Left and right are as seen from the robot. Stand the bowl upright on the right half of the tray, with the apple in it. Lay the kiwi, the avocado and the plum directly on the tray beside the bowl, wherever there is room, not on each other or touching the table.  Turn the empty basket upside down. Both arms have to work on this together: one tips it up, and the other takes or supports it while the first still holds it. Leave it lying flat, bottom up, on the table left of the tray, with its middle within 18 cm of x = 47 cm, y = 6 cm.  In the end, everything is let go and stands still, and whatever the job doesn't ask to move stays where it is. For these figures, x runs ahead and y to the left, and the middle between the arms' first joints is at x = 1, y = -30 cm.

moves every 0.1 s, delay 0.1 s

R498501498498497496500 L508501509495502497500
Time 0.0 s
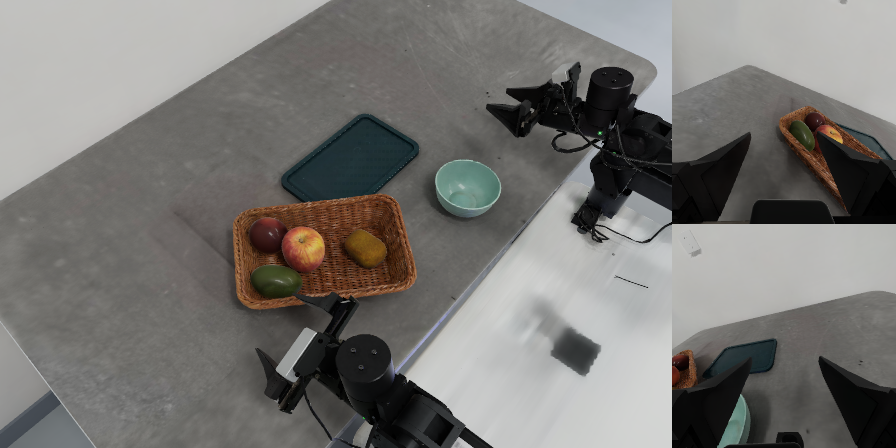C555 R576670441421522558562526574087 L478676331428528564554465576087

R496502495497494491500 L515501517490504493500
R492504491495489485491 L523500526483506489495
R491506489493486480491 L528501531479506486495
R490508488492484477488 L532502536475507484493
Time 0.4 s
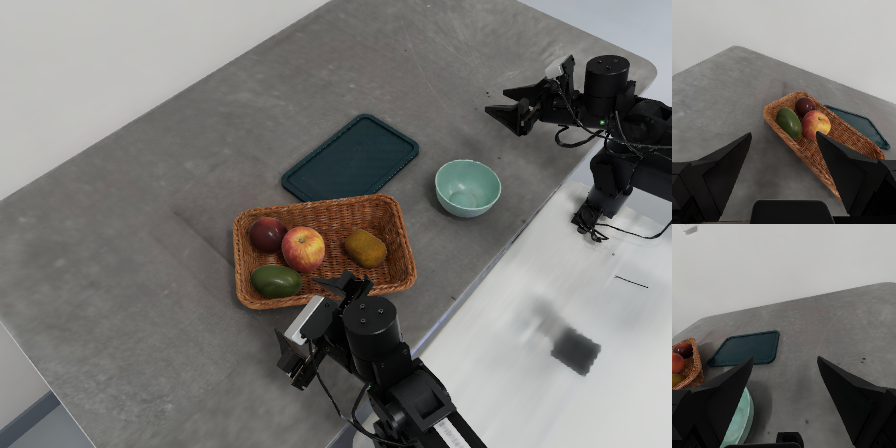C555 R574671439421538547558521579079 L488676342442551564559473576083

R490509487491483475492 L533504536474507483500
R491510486491482474490 L535505537473508483494
R492510485491481474493 L537506536472509482500
R493510485490481474490 L538506535473509482495
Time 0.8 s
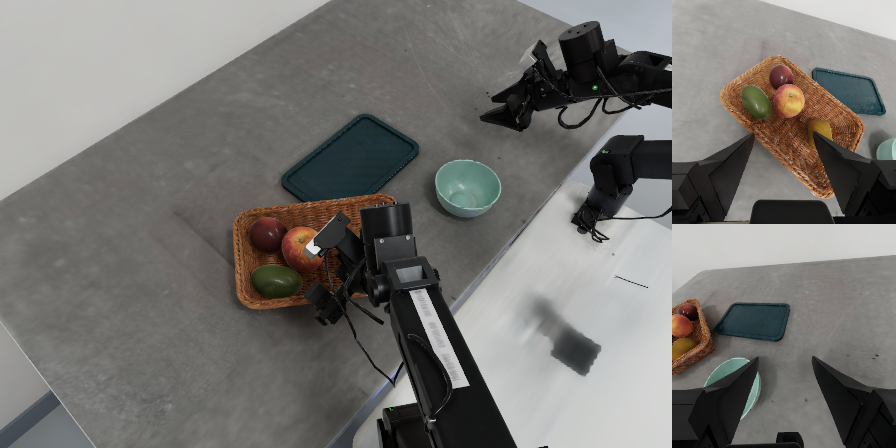C555 R570673435430567525546515588066 L501677358464581546564486575075

R493510485490482474493 L538507532474509482500
R494509485490482474490 L531506524478508486500
R495509486490482473493 L525505517482507489500
R496509486490482473489 L514504505489504494500
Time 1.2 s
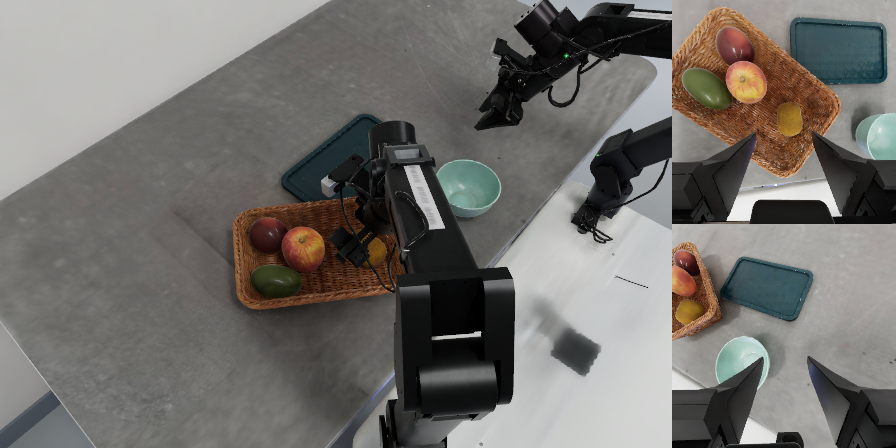C555 R565674431453588501529514594053 L514678370485596525570493571073

R497510486490482473492 L506504498494501498500
R498509486491483475490 L501503496497500500500
R499508486491484476494 L500502498
R500506488493487480493 L499502498
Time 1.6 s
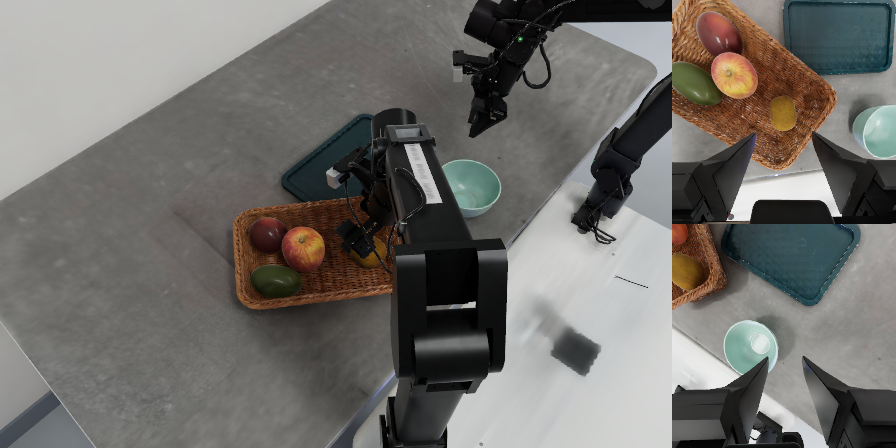C555 R562677427483597484514519597041 L515678370487597522571494570073

R501505490494490483500 L499502498
R503503494496494490500 L499502498
R504503496497497494500 L500502498
R504502498498499497500 L500502498
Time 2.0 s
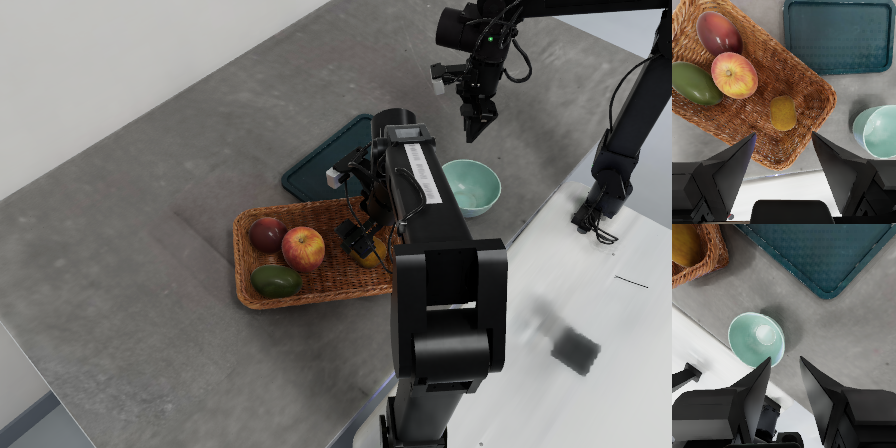C555 R561678425496598479508521597037 L515678370487597522571494570073

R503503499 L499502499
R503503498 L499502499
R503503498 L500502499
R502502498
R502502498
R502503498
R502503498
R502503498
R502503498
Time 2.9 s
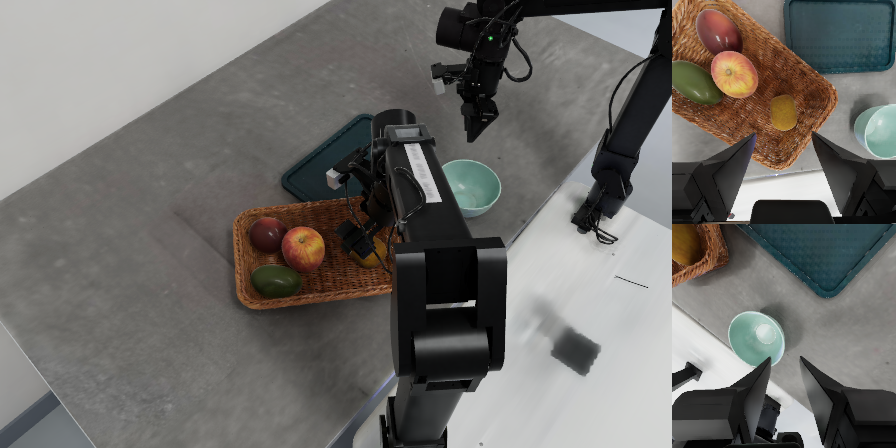C555 R561678425497598479509522597037 L515679370487597521571494570073

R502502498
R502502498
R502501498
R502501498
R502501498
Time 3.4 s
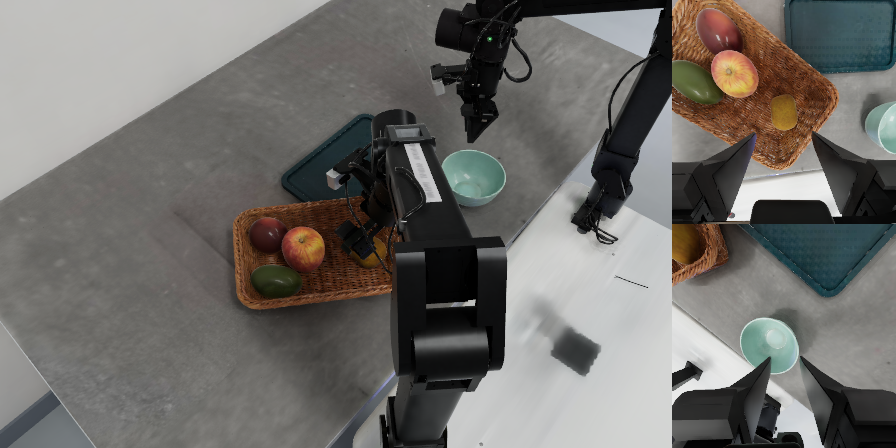C555 R562678425497598478509522597037 L515679370487597521571495570073

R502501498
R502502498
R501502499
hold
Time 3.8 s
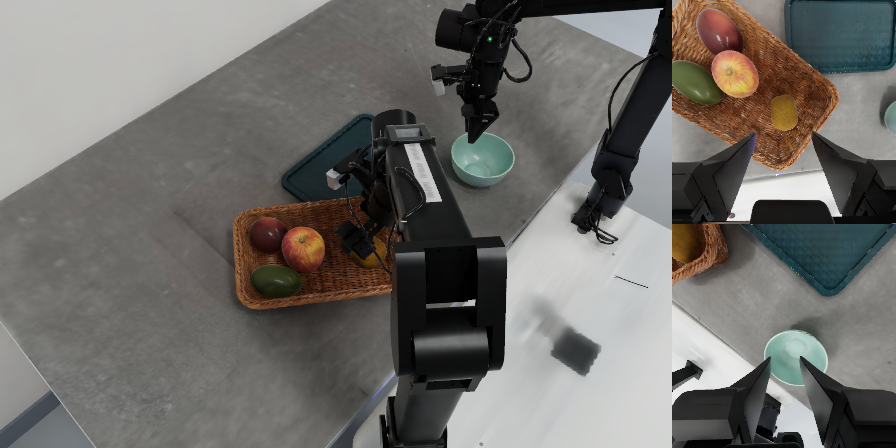C555 R562678425498598478509522597037 L515679370487597520571495570073

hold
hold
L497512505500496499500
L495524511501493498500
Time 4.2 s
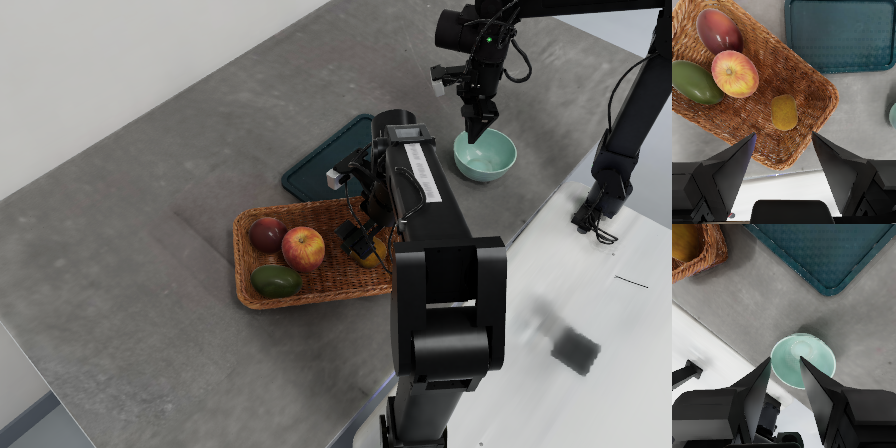C555 R562678425498597478508522597037 L515680370487597520570495571073

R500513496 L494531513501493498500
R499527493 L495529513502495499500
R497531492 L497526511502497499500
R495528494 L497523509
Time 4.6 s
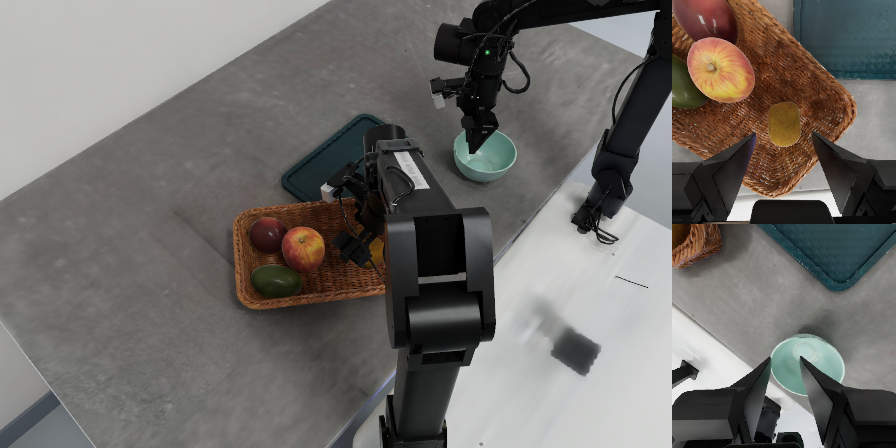C555 R563686422500597477508523597037 L513692374487597519565494576073

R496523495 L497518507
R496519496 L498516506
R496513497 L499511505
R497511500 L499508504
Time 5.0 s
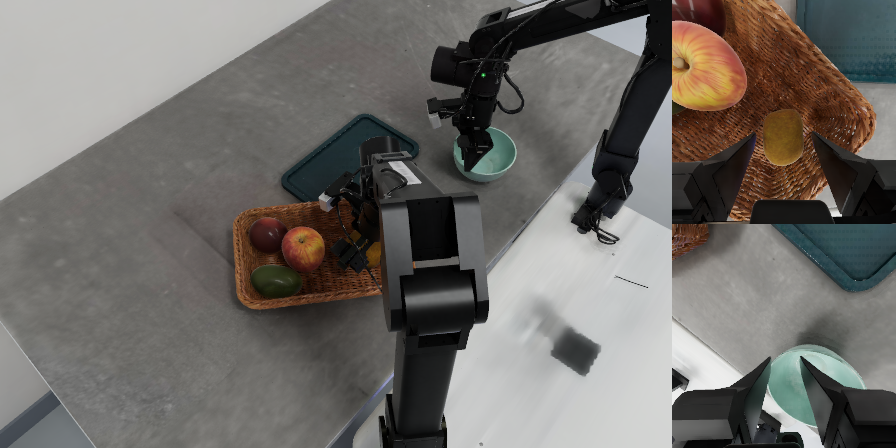C555 R562693420499597476507524597037 L512698375487597519564494576073

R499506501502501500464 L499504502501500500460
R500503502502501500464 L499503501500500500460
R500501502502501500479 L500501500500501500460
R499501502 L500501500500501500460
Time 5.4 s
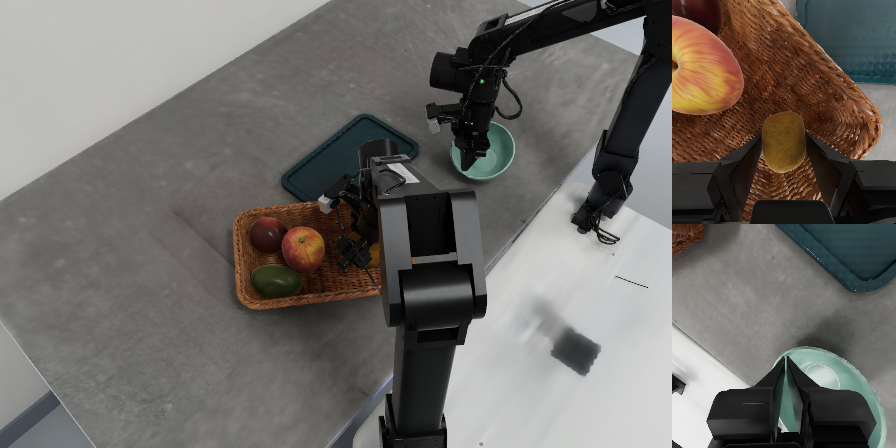C555 R562695420499597477508523597000 L512699376486597520564493576052

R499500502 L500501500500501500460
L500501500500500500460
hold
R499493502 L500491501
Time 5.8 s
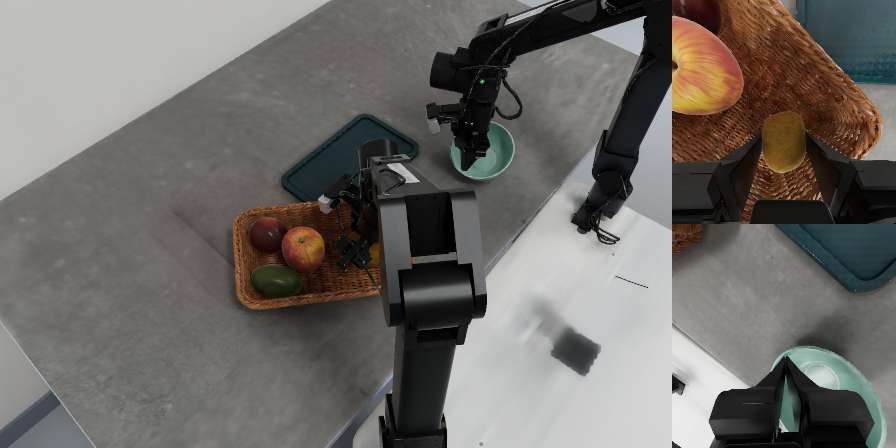C555 R562695420498597477508523597000 L512699376486597520564493576052

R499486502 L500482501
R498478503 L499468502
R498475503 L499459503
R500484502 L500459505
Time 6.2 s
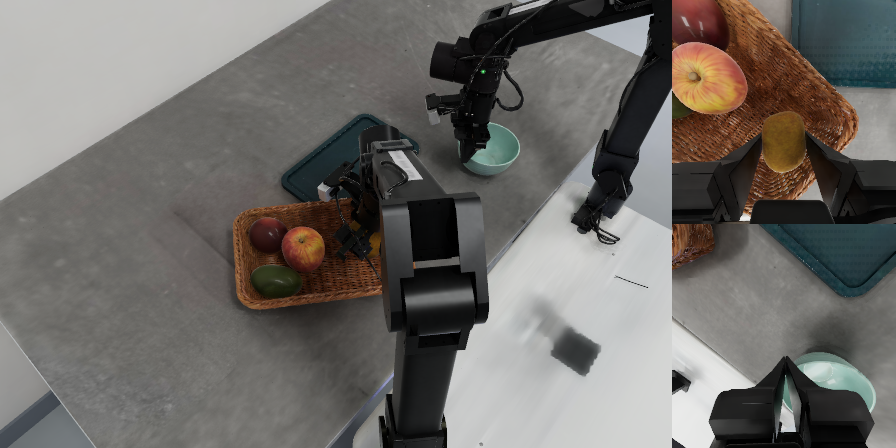C555 R560687421497597478508522597000 L512686378486597521564493576052

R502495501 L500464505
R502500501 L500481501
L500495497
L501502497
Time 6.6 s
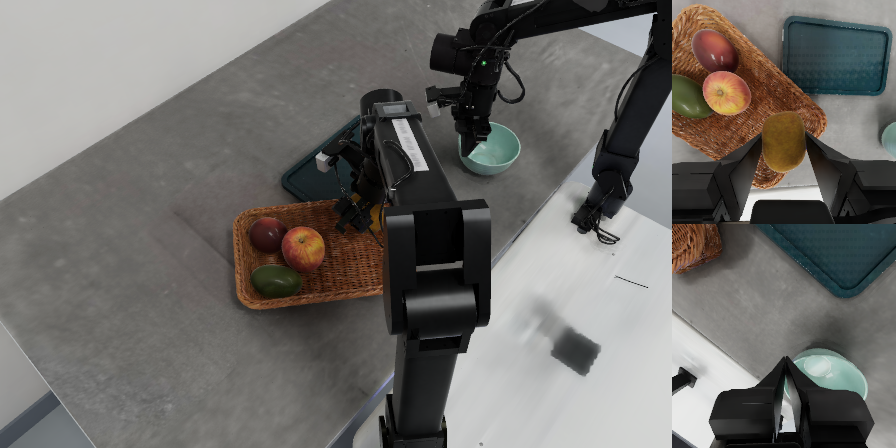C555 R561686421498597477508523597000 L512679379486597520564493576052

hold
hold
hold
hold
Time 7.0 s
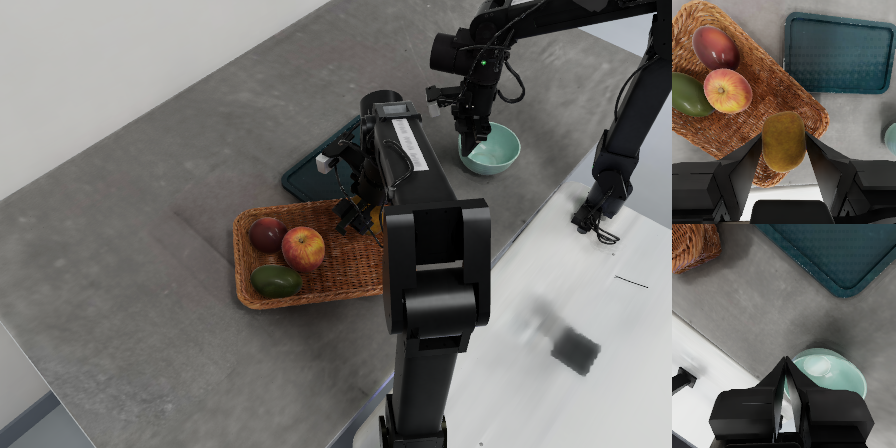C555 R561686421498598478508522597000 L512679379486597520564494576052

hold
R508494509500506500520
R516488518500512500520
R526486529500517500530
R531488534499520499517
R533494536499519499509
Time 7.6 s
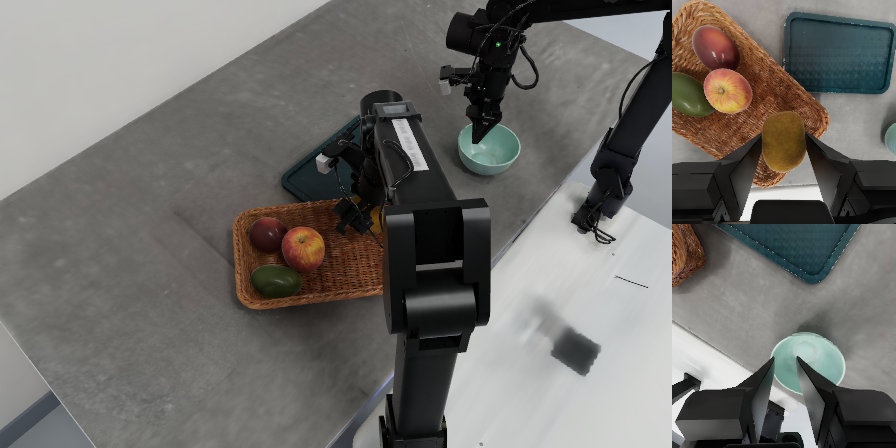C555 R569682432494598479529522593035 L512679379486597520564494576052

R532499535499517500500
R526508529499514501500
R521515523499511501500
R509522512500506501500
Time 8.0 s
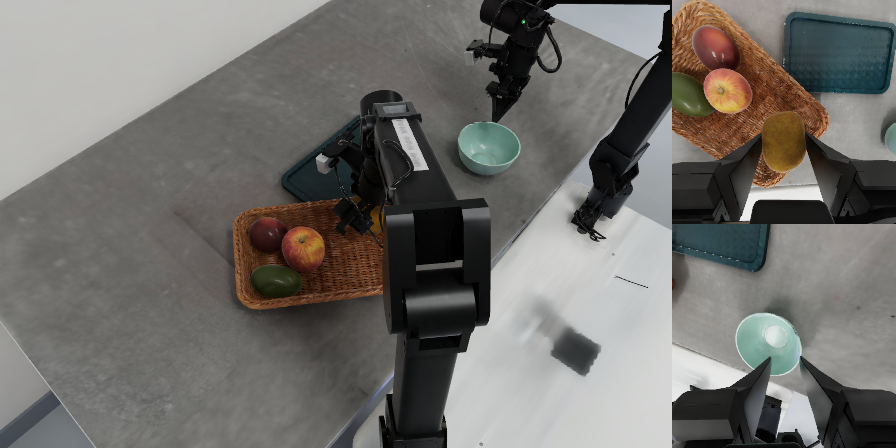C555 R581684444491598480549522584036 L512679379486597520564494576052

R501525503
R496523498
R495519497
R495514498
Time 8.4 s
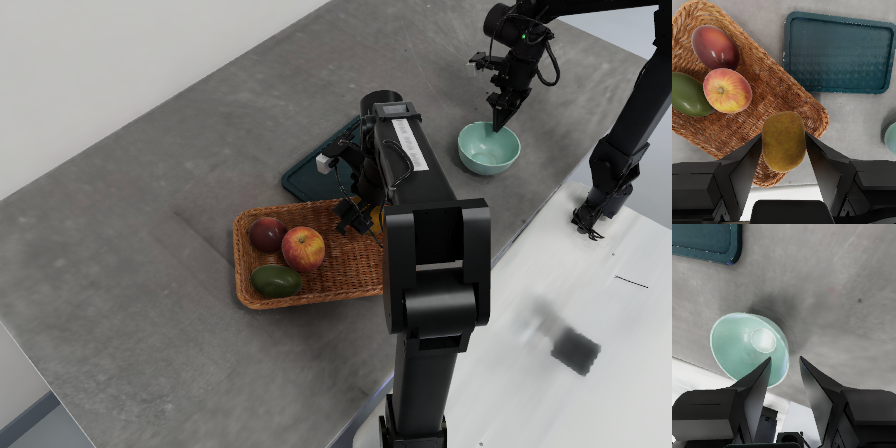C555 R582693444490598480550522584036 L512679379486597520564494576052

R496510499
R496505499500501502464
R497501499500501501464
R498500499500500501479
